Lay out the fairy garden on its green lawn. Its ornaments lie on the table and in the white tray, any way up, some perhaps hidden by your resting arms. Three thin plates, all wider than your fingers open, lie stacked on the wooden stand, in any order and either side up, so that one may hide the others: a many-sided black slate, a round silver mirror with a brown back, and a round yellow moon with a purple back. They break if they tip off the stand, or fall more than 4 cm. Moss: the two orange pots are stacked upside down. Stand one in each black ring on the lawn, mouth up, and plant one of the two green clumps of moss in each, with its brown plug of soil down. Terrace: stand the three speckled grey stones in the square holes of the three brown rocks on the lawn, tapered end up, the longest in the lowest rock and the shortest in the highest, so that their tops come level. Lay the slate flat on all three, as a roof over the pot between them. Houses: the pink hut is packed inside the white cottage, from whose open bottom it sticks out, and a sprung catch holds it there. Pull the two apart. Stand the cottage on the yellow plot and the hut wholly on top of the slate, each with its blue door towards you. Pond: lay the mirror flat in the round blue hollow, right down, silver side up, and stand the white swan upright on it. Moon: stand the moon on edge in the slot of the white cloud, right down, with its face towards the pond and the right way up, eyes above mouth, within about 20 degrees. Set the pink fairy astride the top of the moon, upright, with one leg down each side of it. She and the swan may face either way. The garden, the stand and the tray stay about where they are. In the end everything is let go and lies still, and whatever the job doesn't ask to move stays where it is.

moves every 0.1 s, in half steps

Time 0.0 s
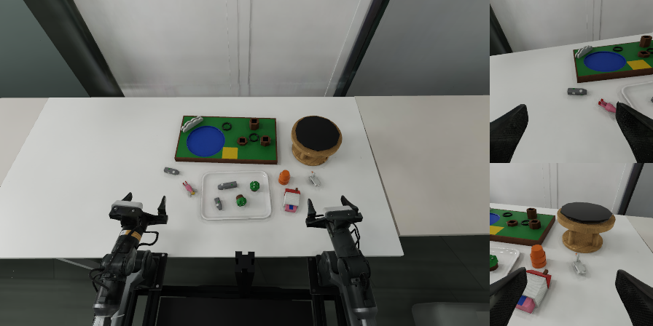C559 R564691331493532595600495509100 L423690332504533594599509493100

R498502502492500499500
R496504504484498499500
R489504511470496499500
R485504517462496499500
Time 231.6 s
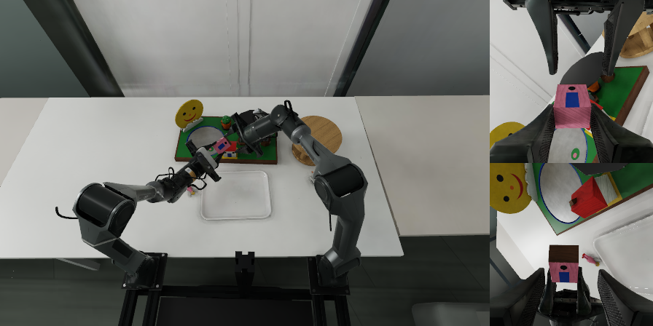C559 R487682379431571512555563445058 L477687376558518580558560444038

R477514512 L514496497508506501490
R479512514 L512496499508504499490
R483506514 L510494497506504499490
R483502514 L508492497506504499490
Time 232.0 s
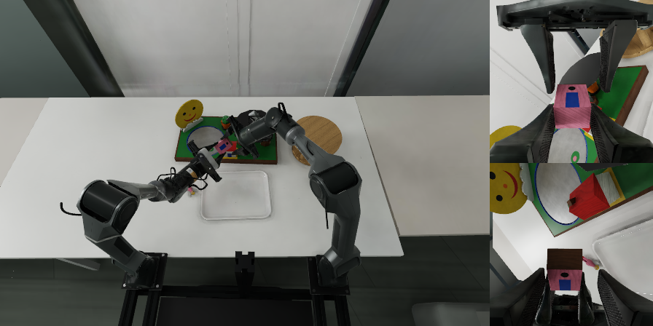C559 R484686380432572511556562446058 L478688376559517579556561445038

R485500511 L506492495
R485500511 L506492495
R485502511 L504492496
R483502512 L504492496
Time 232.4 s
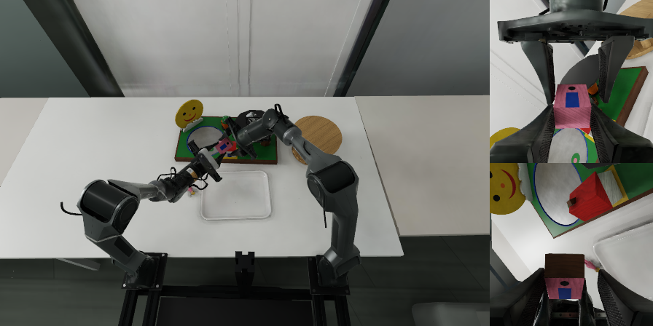C559 R482689380432572512557562446058 L479687376560516579556562445038

R487498511 L504494498
R491492511 L502496498
R493488509 L502498498
R495486508
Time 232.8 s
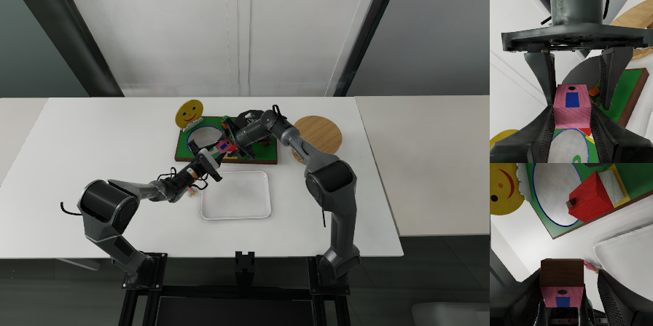C559 R482690380432572512557562446058 L479687376560515579556562445038

R495488508
R495486508
R495488506
R496492504
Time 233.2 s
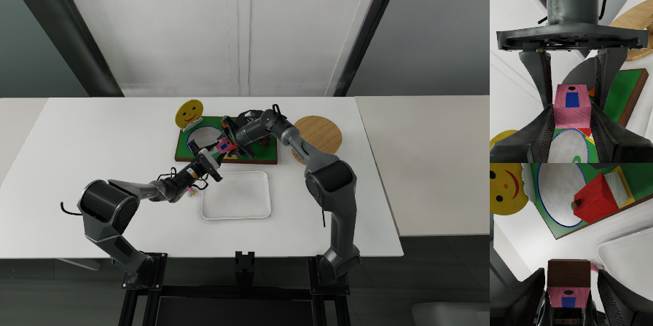C559 R481689381431572513556563447058 L479687376560515578556563445038

R498496502
hold
hold
hold
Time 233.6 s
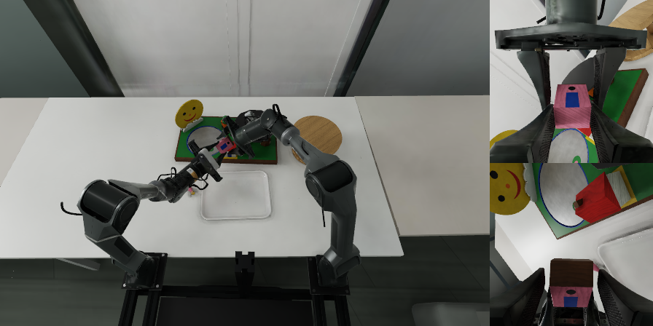C559 R481688382431571513556564447058 L479687376560515578556563445038

R500500500500500500466
R500500500500500500466
R500500500500500500481
R500500500500500500488
